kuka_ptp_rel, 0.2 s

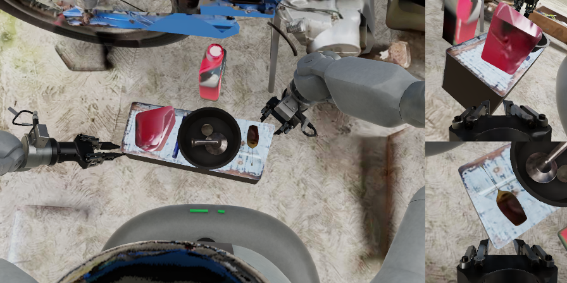R joints 23 64 -106 73 10 14 -35, 435 -140 121, -12 22 -97, 61 79 10, 42. L joints 22 -29 68 -64 -64 -21 44, 343 254 113, 19 -78 -59, -84 -45 31, 23. Camera 115 -12 1264, 23 2 -97, 7 -100 0

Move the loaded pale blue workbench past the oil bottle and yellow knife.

R: PTP_REL {A1 -0.15, A2 0.35, A3 0.23, A4 -0.03, A5 0.16, A6 -0.12, A7 -0.05}
R: GRIP(37.6)
L: PTP_REL {A1 -0.05, A2 0.17, A3 0.04, A4 0.54, A5 -0.07, A6 -0.17, A7 0.78}
L: GRIP(18.5)
